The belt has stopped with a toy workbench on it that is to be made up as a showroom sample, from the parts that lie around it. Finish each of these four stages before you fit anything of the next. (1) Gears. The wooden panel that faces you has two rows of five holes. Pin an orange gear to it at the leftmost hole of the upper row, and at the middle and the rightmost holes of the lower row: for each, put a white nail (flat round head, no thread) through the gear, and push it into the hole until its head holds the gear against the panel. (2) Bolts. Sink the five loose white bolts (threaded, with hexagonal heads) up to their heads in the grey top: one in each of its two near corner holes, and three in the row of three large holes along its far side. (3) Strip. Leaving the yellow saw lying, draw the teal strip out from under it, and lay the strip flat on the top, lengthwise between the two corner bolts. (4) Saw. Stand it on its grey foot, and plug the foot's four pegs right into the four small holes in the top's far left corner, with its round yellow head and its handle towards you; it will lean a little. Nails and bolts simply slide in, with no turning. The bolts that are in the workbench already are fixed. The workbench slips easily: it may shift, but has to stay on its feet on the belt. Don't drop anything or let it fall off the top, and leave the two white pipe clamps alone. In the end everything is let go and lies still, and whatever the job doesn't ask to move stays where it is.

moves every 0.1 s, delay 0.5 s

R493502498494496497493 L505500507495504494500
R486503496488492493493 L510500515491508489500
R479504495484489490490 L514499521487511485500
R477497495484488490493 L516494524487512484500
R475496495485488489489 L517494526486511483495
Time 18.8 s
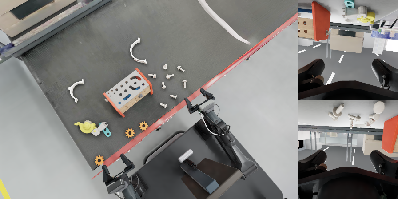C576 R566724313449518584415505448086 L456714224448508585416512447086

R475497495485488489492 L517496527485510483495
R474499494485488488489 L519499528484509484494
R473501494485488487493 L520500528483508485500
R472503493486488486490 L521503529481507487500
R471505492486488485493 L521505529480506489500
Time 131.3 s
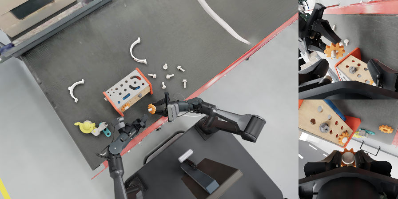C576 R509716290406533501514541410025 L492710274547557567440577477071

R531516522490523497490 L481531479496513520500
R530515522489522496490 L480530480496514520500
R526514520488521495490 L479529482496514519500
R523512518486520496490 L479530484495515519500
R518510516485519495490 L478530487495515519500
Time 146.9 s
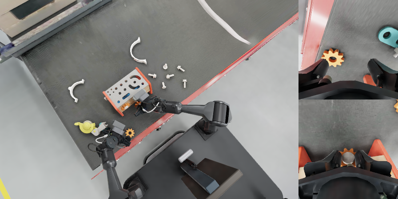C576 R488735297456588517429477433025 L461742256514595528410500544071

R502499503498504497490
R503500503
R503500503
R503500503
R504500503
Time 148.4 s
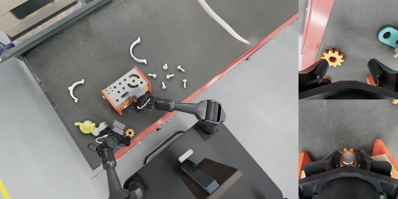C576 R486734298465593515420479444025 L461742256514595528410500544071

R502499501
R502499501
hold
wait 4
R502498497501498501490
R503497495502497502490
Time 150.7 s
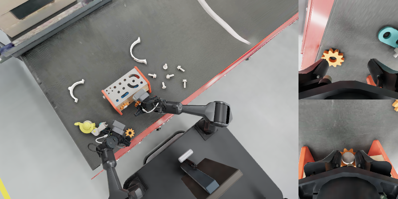C576 R489732297457588519428479434025 L461742256514595528410500544071

R496498497
R496498497
R496498496
R495498495
R495498495
R495498496
R496498497
R496498497
R496498497
R496498497
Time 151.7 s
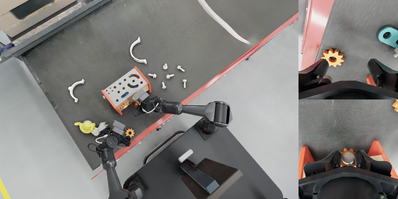C576 R489732297457588519428479433025 L461742256514595528410500544071

R496498497
R496498497
R496498498
R497498499
R498499499
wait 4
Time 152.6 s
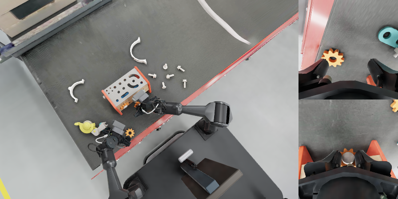C576 R488732296456588519429479433025 L461742256514595528410500544071

R498500503
R498502506
R498502505
R497503506
R497504508
R497504507
R498504504
R499504502
R499503501
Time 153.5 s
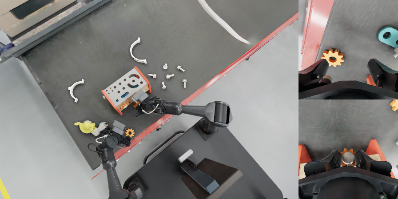C576 R487732296455587519430478432025 L461742256514595528410500544071

R499503501
R499504501
R499504501
R499504501
R499504501
R499504501
R499502502
R500501501
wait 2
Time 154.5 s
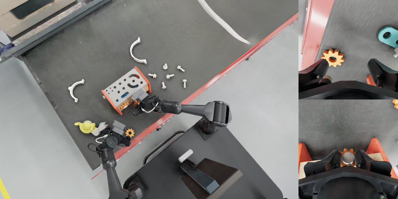C576 R487732298454587519430478432025 L461742256514595528410500544071

hold
R499500502
R498501505
R498503506
R499504506
R500505505
R501506504
R500505504498503499490
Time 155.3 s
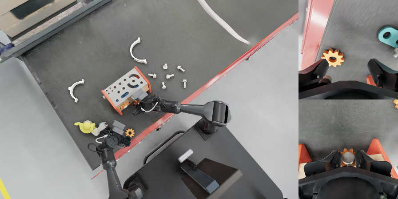C576 R487733298455587519430478432025 L461742256514595528410500544071

R498504504497505497490
R497502504495507495490
R497501503494509493490
R498501502493509492490
R500500500493509491490
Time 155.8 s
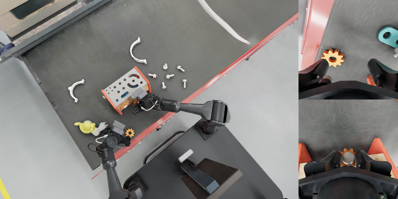C576 R486734300454587518430478432025 L461742256514595528410500544071

R502500499495506493490
R504501498497504496490
R505501498498502497490
R505501498499502498490
R505501498
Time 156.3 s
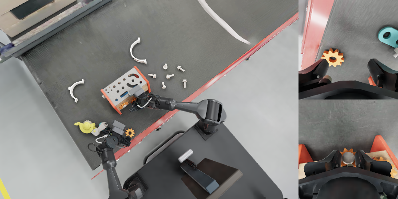C576 R483733302461590517424478439025 L461742256514595528410500544071

R505501498
R505501498
R505501498
R505501498
R505501498
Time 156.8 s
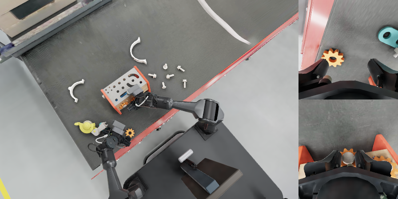C576 R483733302464592516421479443025 L461742256514595528410500544071

R505502499
R505502499
R505501499
R503501501
R501501502
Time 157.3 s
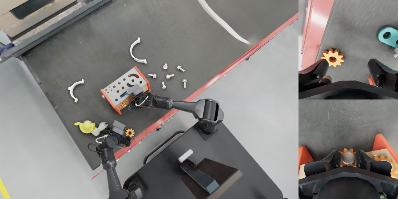C576 R483733302464592516420478444025 L461742256514595528410500544071

R499501503
R496501503
R497501503500500499514
R499501502500500499512
R500501502500500499510
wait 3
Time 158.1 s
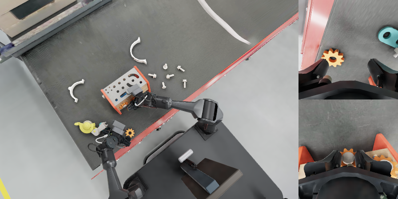C576 R482733302465592516419479444026 L461742256514595528410500544071

R505498495
R509497490
R509497489
R509495489
R508495489
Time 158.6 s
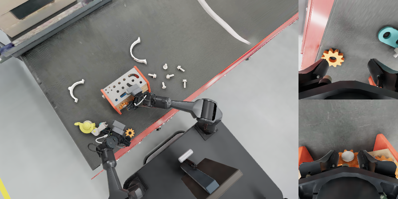C576 R482734302466593516419480445036 L461742256514595528410500544071

R509495490
R508495491
R505496493
R502497497506500505472
R500498500511501509472
R497498504510501509484
